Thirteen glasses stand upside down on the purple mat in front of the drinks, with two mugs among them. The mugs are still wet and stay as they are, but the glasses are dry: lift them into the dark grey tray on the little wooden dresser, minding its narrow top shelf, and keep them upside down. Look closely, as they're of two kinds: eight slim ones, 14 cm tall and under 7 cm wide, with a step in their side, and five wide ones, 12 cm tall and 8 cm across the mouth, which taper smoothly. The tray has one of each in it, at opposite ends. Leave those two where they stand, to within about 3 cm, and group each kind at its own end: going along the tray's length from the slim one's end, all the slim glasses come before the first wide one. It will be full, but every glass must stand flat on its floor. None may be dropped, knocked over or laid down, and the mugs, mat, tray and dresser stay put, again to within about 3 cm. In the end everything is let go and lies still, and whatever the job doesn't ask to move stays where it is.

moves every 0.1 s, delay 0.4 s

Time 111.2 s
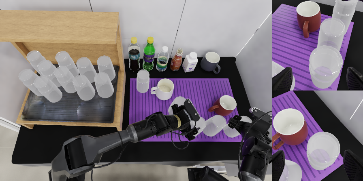C562 R611671303540571558582500443076 L559672306571565526535499406070

R507511499498503502500 L509501496
R504509499498502502500 L507500496
R503508499497501501500 L505499497
R502508500497501502500 L504498498
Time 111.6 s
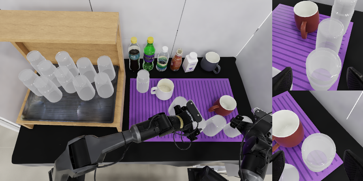C562 R614672303542571557581500441076 L562674306571565526535499406070

R502508500497500502500 L504498498
R502508500 L504499498
R501506500 L503499498
R500504500 L502499499
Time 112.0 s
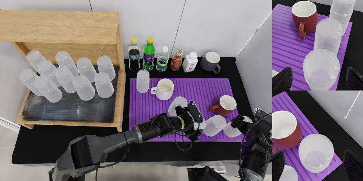C562 R615673303543571556579500439076 L563675305571565525534499406070

R500502500
hold
hold
hold
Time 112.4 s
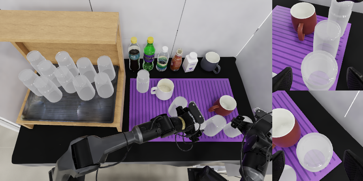C562 R615674303542573554579500439076 L564674305572565525533499406070

hold
R502510503 L504509501500500500511
R504517505 L508516502500500500511
R505517507 L508518503500500500505
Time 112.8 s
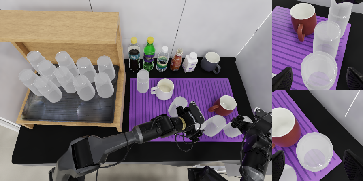C562 R615674303542573554579500439076 L564674305572564525533500406070

R505513507 L507517502
R505510507 L506512502
R504509507 L506510502
R503508506 L505509502
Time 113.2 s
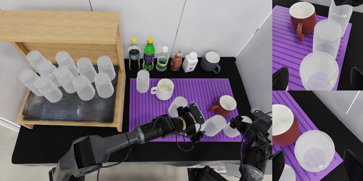C562 R616678303541574553579500439076 L565677305572565525533500406080

R503506506 L504507502
R503506505 L504507502
R503506505 L504506502
R503505505 L504506502
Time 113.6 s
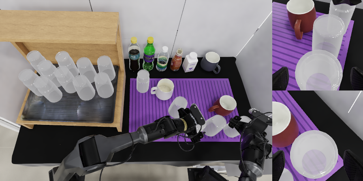C562 R617683305541574553579500439076 L567682306572565525533500406080

R502502504 L502503502
R501500503
R500499502
R500499502
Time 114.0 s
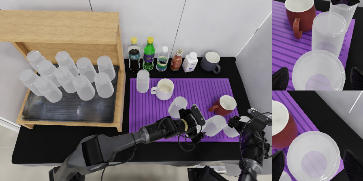C562 R618685306541574553579500439076 L569685306572565525533500406080

R500499502
R500498502
hold
hold
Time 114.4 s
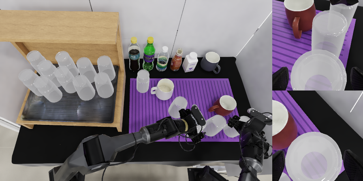C562 R618686307541574553579500439076 L569686306572565525533500406080

hold
R500500500500501500460 L500500501500500500460
R500500500500501500460 L500500501500500500460
R500500500500500500460 L499500501500500500460
R500500500500500500460 L499500500500500500460
R500500500500500500460 L500500500500500500460
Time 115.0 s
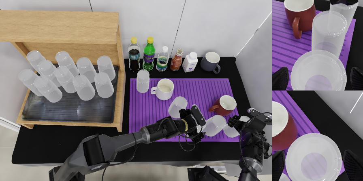C562 R618686307541574554579500439069 L569685306572565525533500406073

R500500500500500500460 L500500500500500500460
R499491497 L496491500
R497483495 L493482501
R492480488 L484476502500499501490
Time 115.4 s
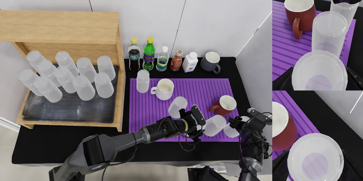C562 R618686307542574554579500439060 L569685306572565525533500406060

R489475481500501499490 L476470503500498500490
R485473476502502498490 L468466505500496498490
R483473474504502497490 L463466506501496497490
R479476473504500497490 L460469507501495497490
R476480473503499497490 L460471508502495496490
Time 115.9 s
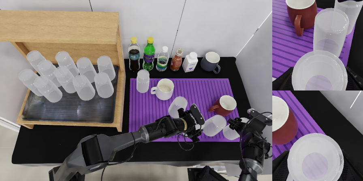C562 R616685304539577551579500439060 L566684307570567525534500406060

R471484476502495498490 L461470508502495495490
R468486480502493498490 L462468508502495495490
R466486485502488498490 L463466508502495495490
R464485489503485499490 L463466507502495495490
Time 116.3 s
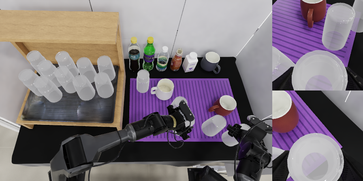C562 R610679295540576551579500438060 L553679308567569527537500407060

R467485492503483498490 L462468506502494496490
R468484497503481498490 L461470506501494497490
R471483500504480498490 L460471505501494498490
R473483502505480498490 L460472506501494498490
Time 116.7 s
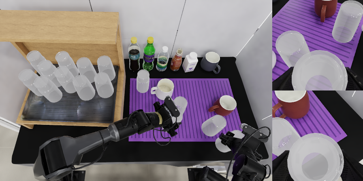C562 R599677289536576555584500446060 L540672311567568532543500410060

R474484502505481499490 L459473506501494498490
R476485503505481499490 L459474506501493498490
R478486503505482499490 L459476505501493498490
R479487503505483499490 L459476504501493498490
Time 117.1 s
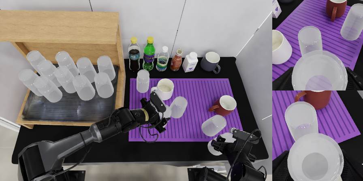C562 R589676287523576560593499464060 L527665313565567536548500412060

R479488504505483499490 L458477505501492499490
R479489505505482500490 L458478505501492499490
R477490507505481500490 L457480505501491498490
R475490509505481500490 L457482504501491498490
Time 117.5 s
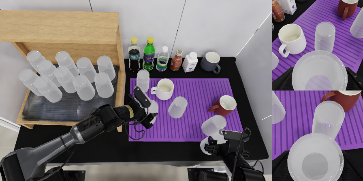C562 R580675288508576564599500487060 L513658315562566541555500416060

R475491511505482501490 L456484504501490499490
R473493512505482501490 L457485504501490499490
R470494513505481501490 L456487504501489499490
R467495513504481501490 L456489505501488499490
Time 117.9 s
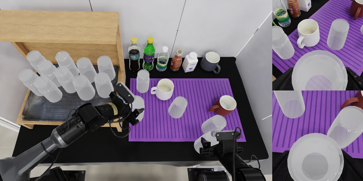C562 R573675288495576565600500508060 L500653317558566547563501422060

R464494514504481501490 L455491504501487499490
R463494515504482502490 L455492504500487498490
R463494516504484502490 L455494504501486498490
R463494517505484501490 L455495504501486499490
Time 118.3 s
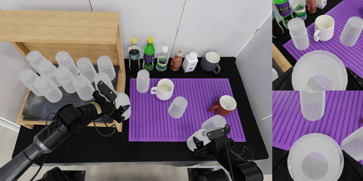C562 R564675291481576563596500529060 L485650319553566554571501430060

R460494516504485502490 L456496503501485499490
R459493516504486503490 L456497503501485499490
R458491516505488503490 L456497504501484499490
R458489517506489504490 L456498504501483499490
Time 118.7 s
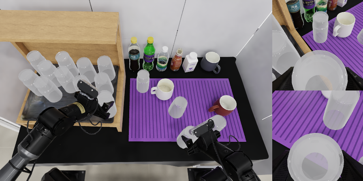C562 R552676294468576557588500548060 L470649321543566561581501442060

R457488517505490505490 L455498504501483499490
R458488518505491504490 L455498504501482499490
R458488518505491504490 L455498505501482499490
R457488517505492504490 L456498506502482499490
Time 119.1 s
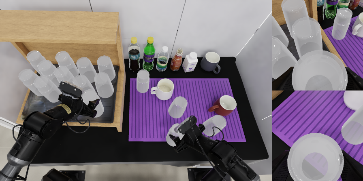C562 R540679297460577550578500562060 L455649322533566568590501456060

R470488513505495504490 L472497503502488499490
R472486512505496505490 L476498506502490499490
R473486512505496505490 L477497509502490499490
R472487512504496504490 L476497511503490499490
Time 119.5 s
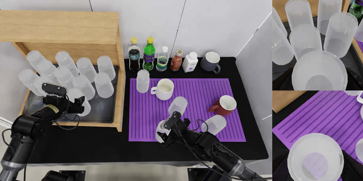C562 R528681302456578545572500570060 L440650324518566573597501475060

R479486510504497504490 L485496510503493499490
R481486509504498505490 L490497511503495499490
R482486508504498505490 L492498512502496499490
R482486508504498505490 L492497513503496499490
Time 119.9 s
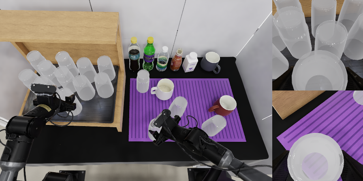C562 R520682304453577543568500574060 L431651325508567574599501488060

R484485508504498504490 L493496512503496499490
R485485508504498504490 L494495512503497499490
R485485507504498505490 L494495511503497499490
R485486507504498505490 L494494511504497499490
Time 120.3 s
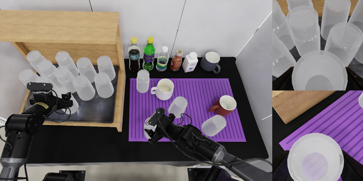C562 R515683305452577542566500575060 L426652327504567574600501494060

R485485507504498505490 L495492511504497499490
R488485506504499505490 L497492509504498499490
R491484505504499505490 L499491507504499499490
R492484505504500504490 L499490506504499499490
